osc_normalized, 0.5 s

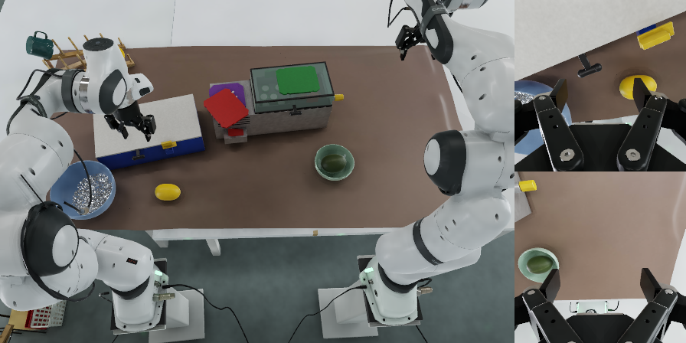R 528 -454 353, -11 -3 -99, -1 -100 3, 87. L 380 384 186, -14 1 -99, -17 -99 2, 70. Camera -230 27 1163, 44 -1 -90, -2 -100 0

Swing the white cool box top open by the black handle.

[0.000, 0.000, 0.000, 0.000, 0.000, 0.000, -0.99, -0.039, 0.107, -0.080, 0.032, 0.043, 0.433, -0.61]
